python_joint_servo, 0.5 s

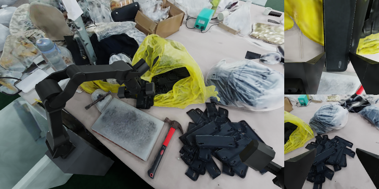R joints 0 69 74 -44 -1 0, 350 -306 290, 77 1 -63, 2 -100 0, 86. L joints -15 115 82 -44 10 -48, 405 174 43, 18 -22 -96, 50 -82 29, 49. Camera 106 -46 681, 43 30 -85, 57 -82 0
right.servo_j([0.005, 1.204, 1.285, -0.766, -0.010, -0.003])
right.gripper.move(0.086)
left.servo_j([-0.255, 2.008, 1.439, -0.760, 0.173, -0.830])
left.gripper.move(0.049)

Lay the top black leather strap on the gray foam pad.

left.servo_j([-0.293, 1.915, 1.446, -0.852, 0.165, -0.866])
left.gripper.move(0.044)
